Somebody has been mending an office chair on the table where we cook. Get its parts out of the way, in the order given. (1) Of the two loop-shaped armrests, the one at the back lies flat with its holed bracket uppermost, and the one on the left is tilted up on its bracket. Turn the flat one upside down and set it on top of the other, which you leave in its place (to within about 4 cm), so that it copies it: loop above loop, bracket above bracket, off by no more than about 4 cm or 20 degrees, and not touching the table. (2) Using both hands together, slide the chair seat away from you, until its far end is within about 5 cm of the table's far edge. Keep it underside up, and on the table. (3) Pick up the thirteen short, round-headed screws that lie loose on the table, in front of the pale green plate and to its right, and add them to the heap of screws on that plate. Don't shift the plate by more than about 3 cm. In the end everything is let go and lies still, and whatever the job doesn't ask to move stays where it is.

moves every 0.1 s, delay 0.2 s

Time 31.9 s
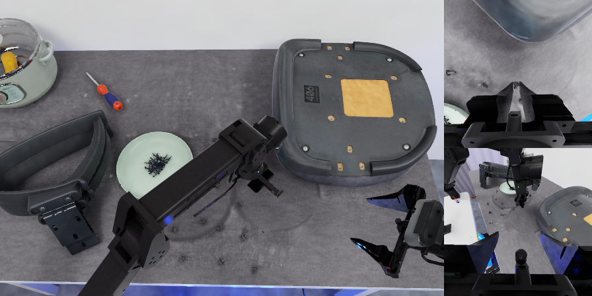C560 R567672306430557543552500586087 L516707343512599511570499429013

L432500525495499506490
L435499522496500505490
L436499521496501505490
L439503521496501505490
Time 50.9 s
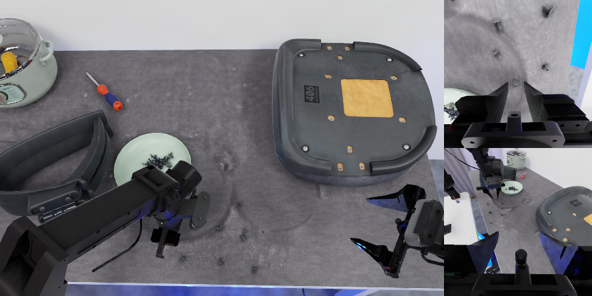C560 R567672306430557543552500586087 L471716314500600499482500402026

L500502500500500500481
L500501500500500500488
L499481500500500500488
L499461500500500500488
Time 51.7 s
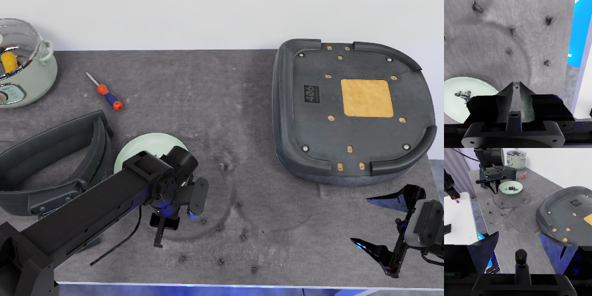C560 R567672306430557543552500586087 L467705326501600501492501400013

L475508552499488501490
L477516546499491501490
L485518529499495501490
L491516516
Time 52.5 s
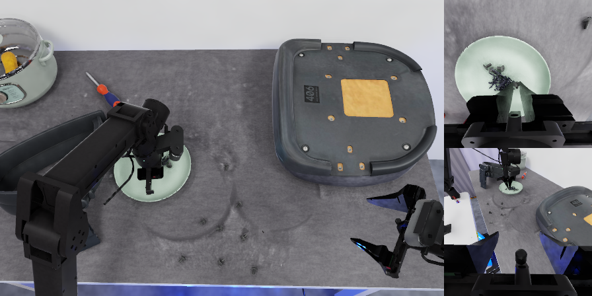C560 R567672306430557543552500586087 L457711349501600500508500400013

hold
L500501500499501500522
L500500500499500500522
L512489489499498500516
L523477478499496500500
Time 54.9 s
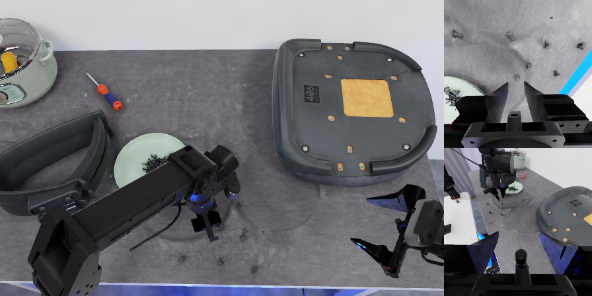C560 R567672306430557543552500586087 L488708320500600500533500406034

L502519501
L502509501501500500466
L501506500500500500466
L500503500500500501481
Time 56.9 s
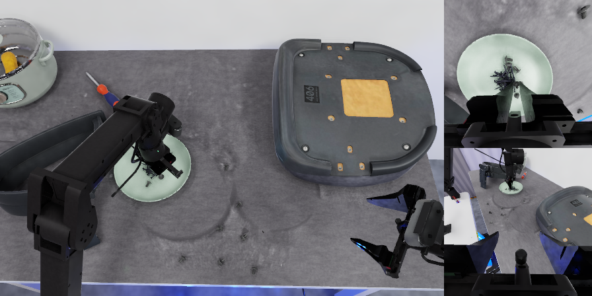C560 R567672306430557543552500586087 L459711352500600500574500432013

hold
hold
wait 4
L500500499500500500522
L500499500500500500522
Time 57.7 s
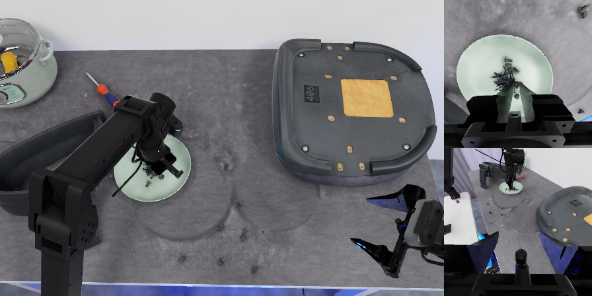C560 R567672306430557543552500586087 L459712353500600500573500432013

L515487501501496499516
L531475503502493498500
L555482504505484496500
L569496503505476495500
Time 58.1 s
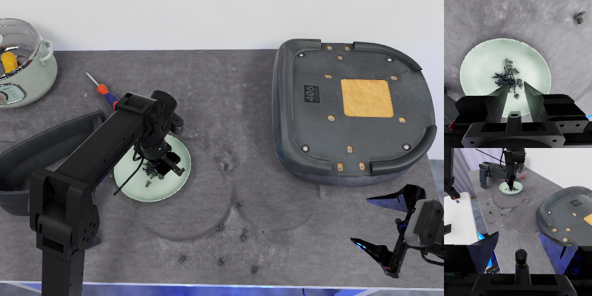C560 R567672306430557543552500586087 L464707354501600503575501434034

L575505505506471494500
L574504508507469494500
L553501507506475496500
L530502504503481498500
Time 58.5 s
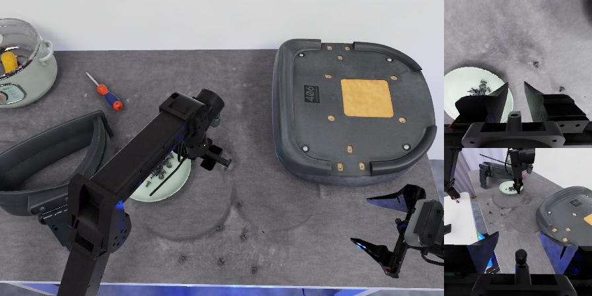C560 R567672306430557543552500586087 L494706356506599513591500458034

L508501503501489500500
L499501502500494501500
L497501501
L498501501
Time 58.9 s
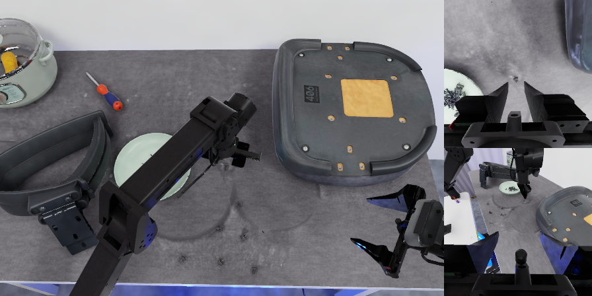C560 R567672306430557543552500586087 L502706356506598516596499472034

L498502501
L498501501
L498501501
hold
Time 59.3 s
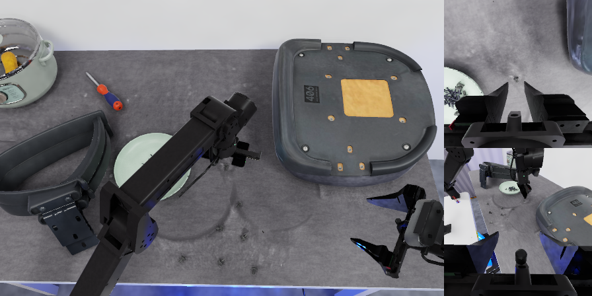C560 R567672306430557543552500586087 L502706357505599516596500473034

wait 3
L501515502
L501529504
L502523504
L503510505
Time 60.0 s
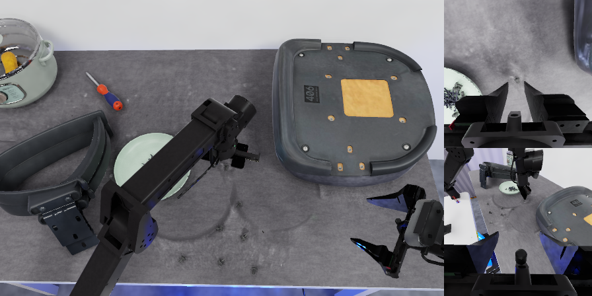C560 R567672306430557543552500586087 L501713356503599515596501473034

L503503503
L501503501
L501502500501500500466
L501499501501501499466
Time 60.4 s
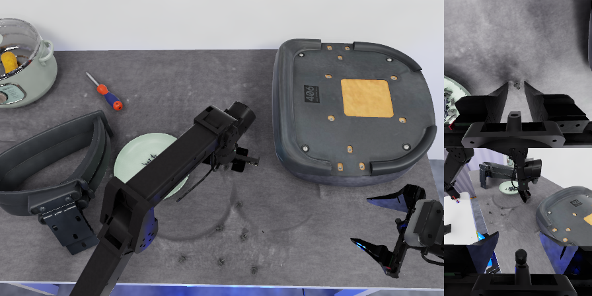C560 R567672306430557543552500586087 L502716357504599516596500474034

L500498501501500500481
L500498500500500500488
L498476499504500498488
L496455498507501496488
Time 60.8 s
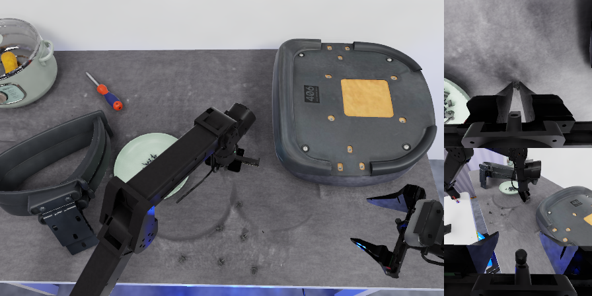C560 R567672306430557543552500586087 L502716357504599516596500474013

L473459507505505498490
L449478514500510503490
L429499516498512505490
L428501513499514504490
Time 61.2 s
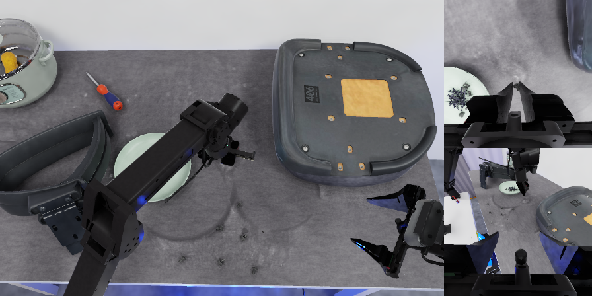C560 R567672306430557543552500586087 L488706360505598519595502468013

L440501515503514500490
L447507515504513499490
L466513510503509499490
L484511507502506498490
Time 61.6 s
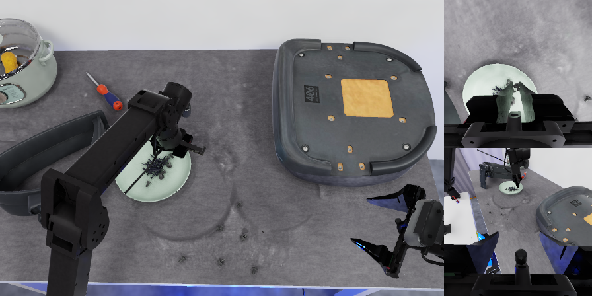C560 R567672306430557543552500586087 L462710365503598518590505458013

L500503504502504498490
L505498502502503497490
L505497501501502498490
L505496501
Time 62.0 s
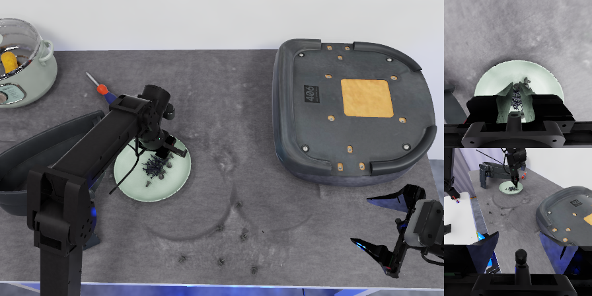C560 R567672306430557543552500586087 L459713366504598519589505455013

L504495501
L504496500
L504496501
L503497501
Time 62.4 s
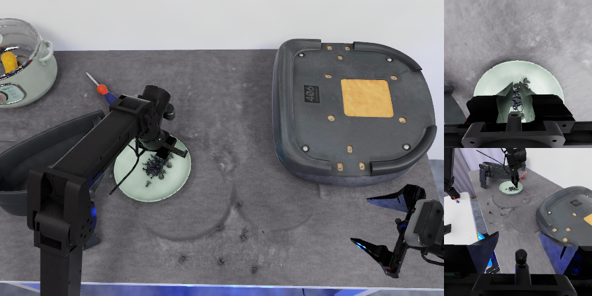C560 R567672306430557543552500586087 L460712366505598519589504454013

hold
hold
hold
hold
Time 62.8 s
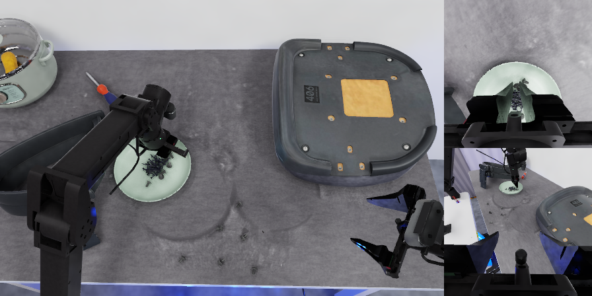C560 R567672306430557543552500586087 L460712366506598520589504454013

hold
L500500500500500500522
L500499500500500500522
L515488490499501500516
L530476479498502501500
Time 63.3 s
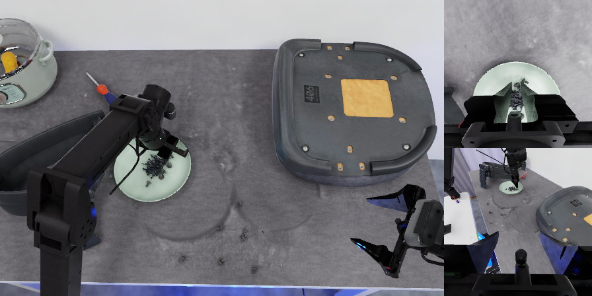C560 R567672306430557543552500586087 L461711366506598519588504453032

L551482465496505502500
L561496457493507503500
L563506452491507504500
L562508453491506505500
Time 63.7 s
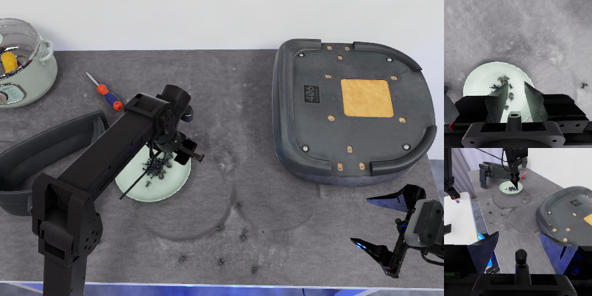C560 R567672306430557543552500586087 L478704355507599515584503446033

L561508453491506505500
L560508454491506506500
L542507465492504505500
L524507476494501504500
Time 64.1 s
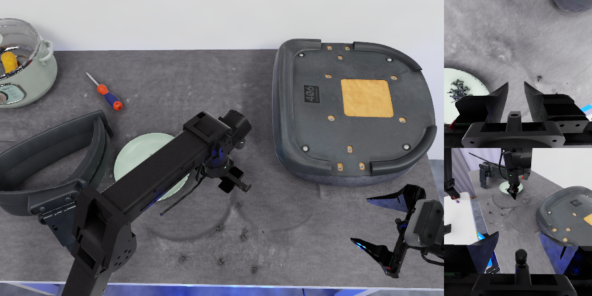C560 R567672306430557543552500586087 L507705335503600504576500435033

L506506491496498503500
L499505497498498502500
L497505499
L497505500
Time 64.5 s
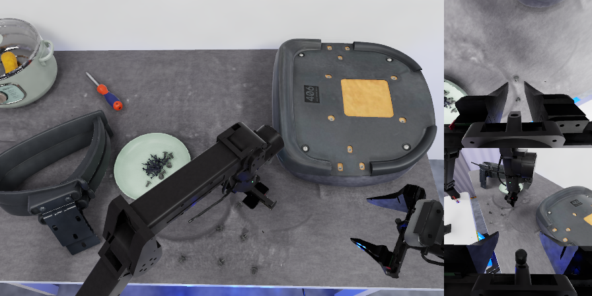C560 R567672306430557543552500586087 L511706331502600501575499434033

L498504500
L498505500
L498504500
L498503500
L499502500
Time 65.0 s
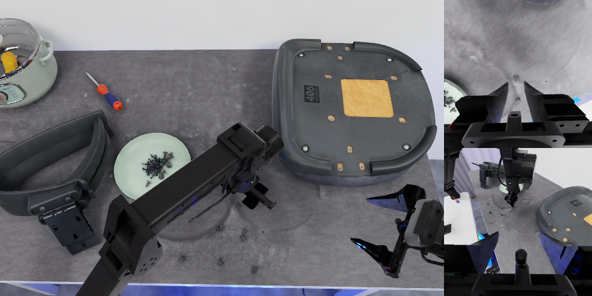C560 R567672306430557543552500586087 L511706331501600500576499435033

hold
hold
hold
hold
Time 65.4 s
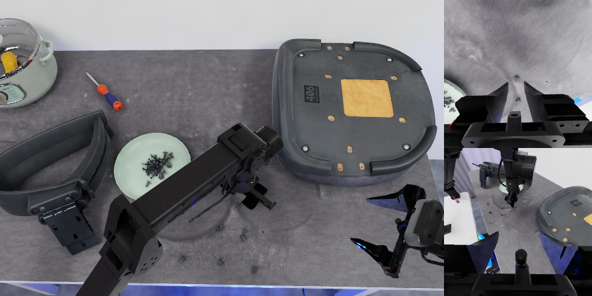C560 R567672306430557543552500586087 L511707331500600500576499435033

L500514500
L500529500
L502526501
L504513503
L503505503502500499466
L501503501501500500466
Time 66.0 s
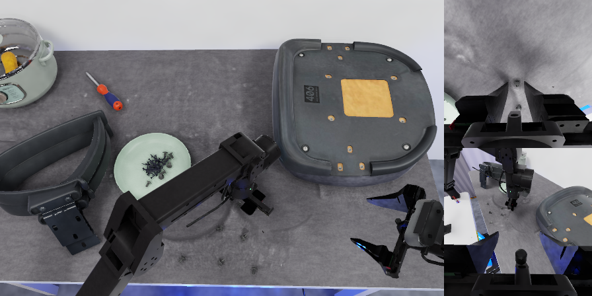C560 R567672306430557543552500586087 L510716331500600499576499435026

L501501501501501500481
L501500500501501500488
L496481503501501500488
L491461505502502500488
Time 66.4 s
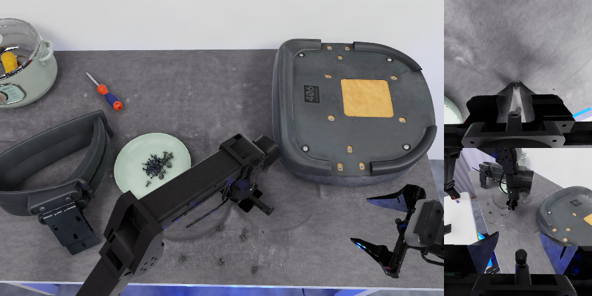C560 R567672306430557543552500586087 L510716331500600499576499435013

L466466521505507500490
L444481534507511500490
L431494546509514501490
L433496547510516500490
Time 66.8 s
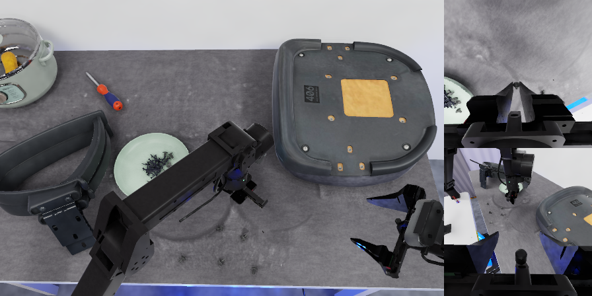C560 R567672306430557543552500586087 L496707339501600504571502430013

L437494545511517499490
L438494545511518499490
L439499544510516499490
L442505541508515499490
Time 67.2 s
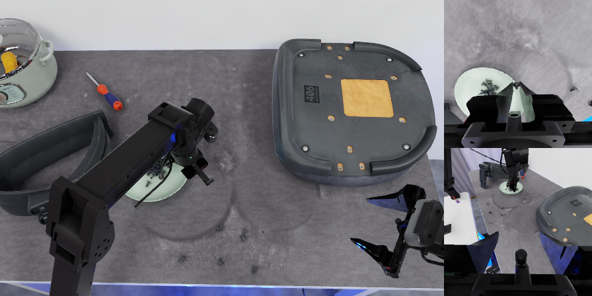C560 R567672306430557543552500586087 L473706355503599514560509421013

L464509527505510499490
L483513516502507499490
L499510505500505499490
L503504501500503498490
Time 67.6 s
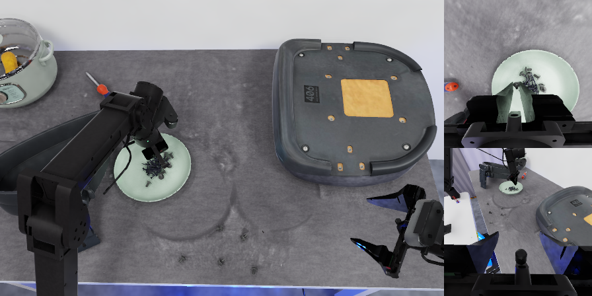C560 R567672306430557543552500586087 L455710367504598520552515416013

L503499501
L503499501
L503498501
L503498501
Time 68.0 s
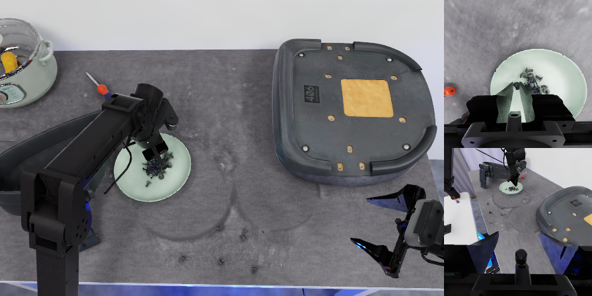C560 R567672306430557543552500586087 L456711367504598519550514415013

L502498501
hold
hold
hold
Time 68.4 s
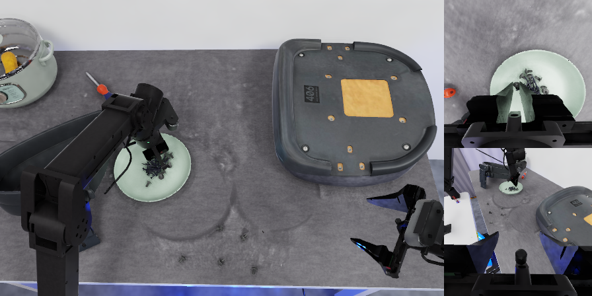C560 R567672306430557543552500586087 L456711367506598519550514414013

hold
L500499500501500500522
L500499500501500500522
L510489487499501501516
L521479475498502501500
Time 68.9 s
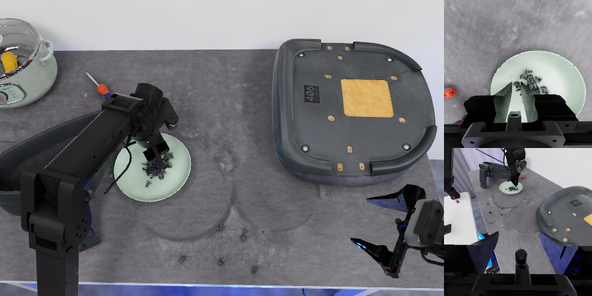C560 R567672306430557543552500586087 L456710367506598520550514414032

L535484458496506502500
L542497448494509503500
L543505444493510504500
L542504446494509504500
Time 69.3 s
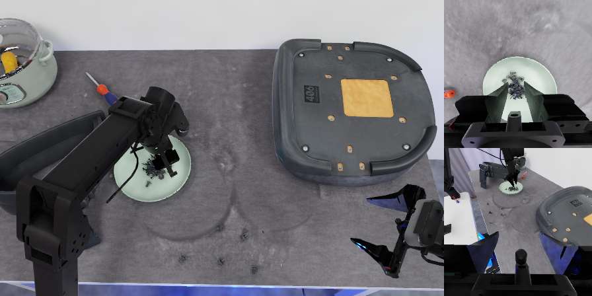C560 R567672306430557543552500586087 L468705354506599516542512410034

L542502447494509504500
L541502447494509504500
L540502446493509504500
L540502446493509504500
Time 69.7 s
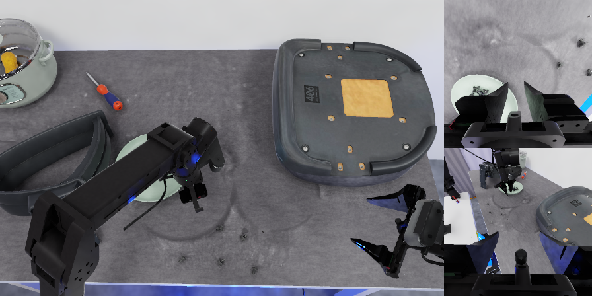C560 R567672306430557543552500586087 L486707332504600507527506404034

L530501459495506503500
L518502473496503502500
L505503489
L500503495
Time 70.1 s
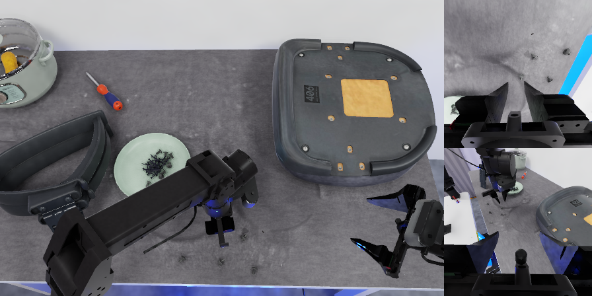C560 R567672306430557543552500586087 L499706316502600501516500401034

L498502498
L499502498
L498502498
L498502498
L499502499
L499502499
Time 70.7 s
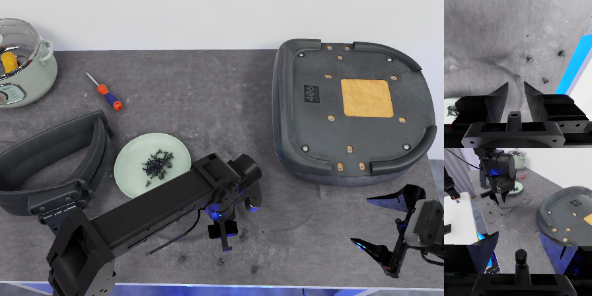C560 R567672306430557543552500586087 L499707315501600500516500401034

hold
hold
hold
L500514500
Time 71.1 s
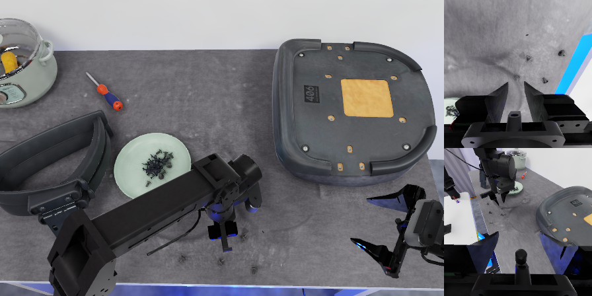C560 R567672306430557543552500586087 L498708315501600499517499401034

L500529500
L501527502
L503516503
L503506504502500499466
L501503502501500500466
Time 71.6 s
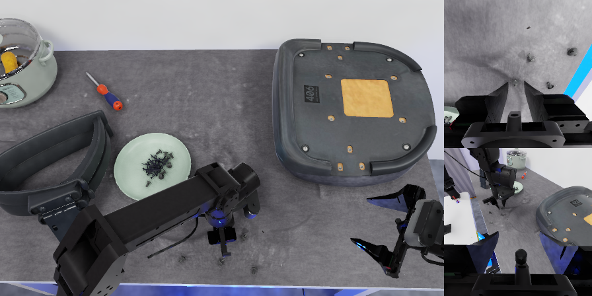C560 R567672306430557543552500586087 L498716315500600499517499401034

L500501501501500500481
L500500501501500500488
L498481504501500500488
L495463506501499500488
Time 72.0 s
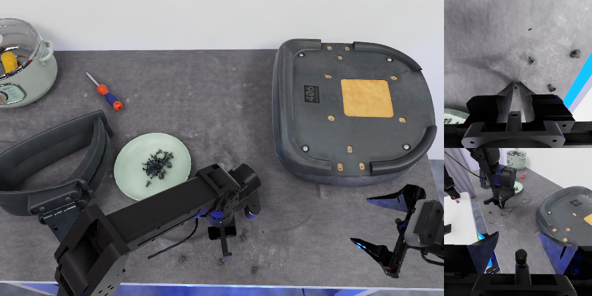C560 R567672306430557543552500586087 L498716315500600499517499401013

L478466524501496500490
L461481539500494500490
L449494549499493501490
L450497550500494501490
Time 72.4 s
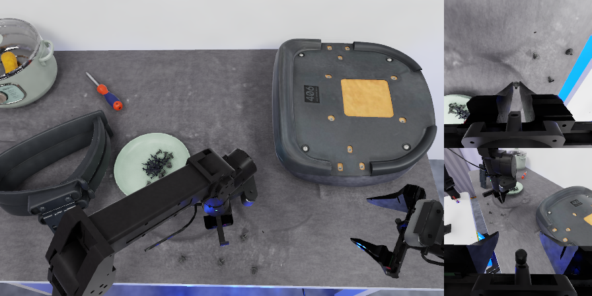C560 R567672306430557543552500586087 L489706326501600500524500403013

L453498550500495500490
L452498550500494500490
L451498549500494500490
L452498548499494500490
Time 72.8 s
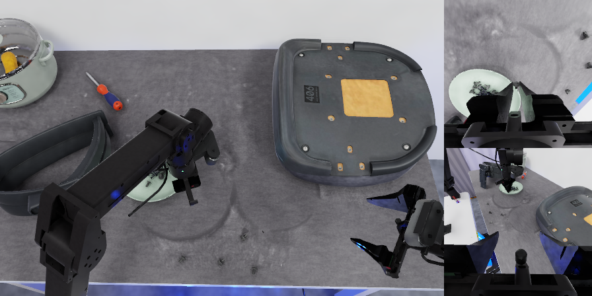C560 R567672306430557543552500586087 L473705345501600501534501406013

L456506545499495501490
L459514540498497501490
L473517524
L485516512
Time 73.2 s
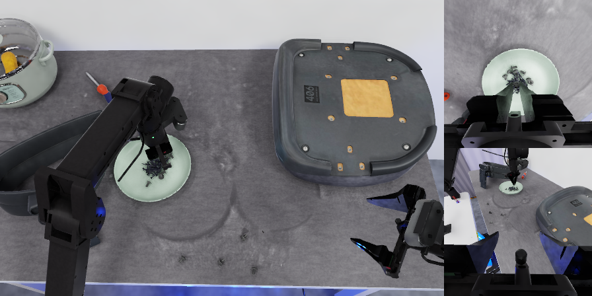C560 R567672306430557543552500586087 L456708364500600501542501409013

L496508504
L500503502
hold
hold
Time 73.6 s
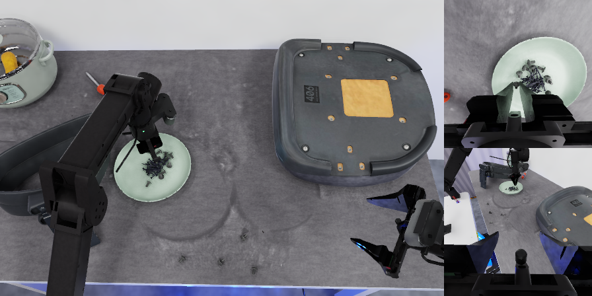C560 R567672306430557543552500586087 L452712367500600500542500409013

hold
hold
hold
hold
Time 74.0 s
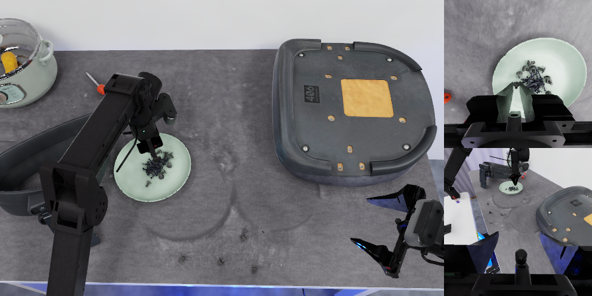C560 R567672306430557543552500586087 L452712367500600500542500409013

hold
L500500499500500499522
L500499499500500499522
L506487483500499500516
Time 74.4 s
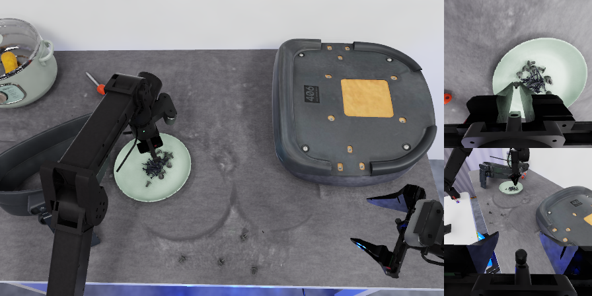C560 R567672306430557543552500586087 L452712367500600499541499409024

L512474468501498500500
L522478449502494499500
L528492438502492499500
L529502432501490499500
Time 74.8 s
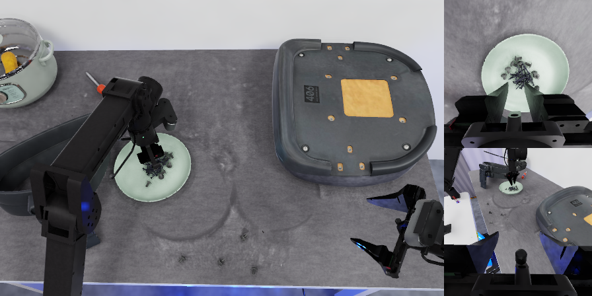C560 R567672306430557543552500586087 L457706351500600498544499410033

L529502434502489499500
L529500434503488499500
L528500433502488499500
L528500433502488499500
